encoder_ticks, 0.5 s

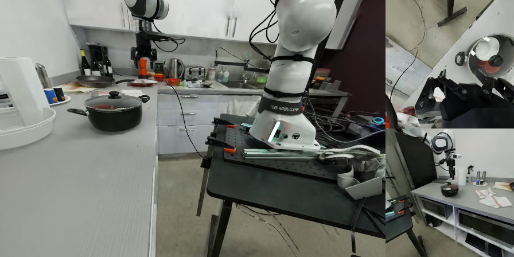R joints -14 24 -6 -103 2 128 3, 608 -223 250, 0 0 -100, 42 91 0, 84. Camera 178 559 360, 17 -88 -45, -97 -23 7
1885,2319,1975,877,2070,3501,2084,84

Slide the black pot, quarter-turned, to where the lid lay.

done
